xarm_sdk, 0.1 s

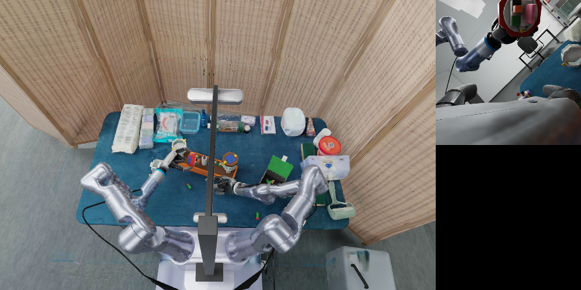R 304 17 159, 2 98 18, 68 12 -73, 87, tips -17 78 138, -22 154 133, -28 82 85, -45 82 78, -63 85 72. L 391 106 231, 7 -99 -12, 100 7 -1, 73, tips -2 79 136, 12 145 149, 16 84 79, 34 89 74, 51 88 66. Camera -188 -7 1331, 52 -1 -85, 2 -100 3
right.set_servo_cartesian([304.2, 17.2, 159.4, -76.3, -41.5, -10.4])
right.set_gripper_position(707)
right.move_thumb(-16.8, 78.1, 137.9)
right.move_index(-21.6, 154.1, 133.1)
right.move_middle(-28.2, 81.6, 85.4)
right.move_ring(-45.0, 82.3, 77.6)
right.move_little(-63.1, 85.0, 72.5)
left.set_servo_cartesian([390.7, 105.5, 230.5, -173.0, 82.9, 100.9])
left.set_gripper_position(604)
left.move_thumb(-1.6, 79.0, 135.7)
left.move_index(11.8, 145.2, 149.1)
left.move_middle(16.2, 84.1, 79.1)
left.move_ring(34.1, 89.4, 73.5)
left.move_little(51.4, 87.6, 66.4)

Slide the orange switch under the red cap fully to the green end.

right.set_servo_cartesian([304.4, 10.6, 149.7, -77.1, -40.7, -10.8])
right.set_gripper_position(765)
right.move_thumb(-16.7, 78.3, 137.7)
right.move_index(-21.6, 154.0, 133.1)
right.move_middle(-28.2, 81.6, 85.3)
left.set_servo_cartesian([375.0, 99.9, 213.5, -151.3, 85.3, 121.1])
left.set_gripper_position(224)
left.move_thumb(-1.6, 78.7, 135.9)
left.move_index(11.9, 144.9, 149.1)
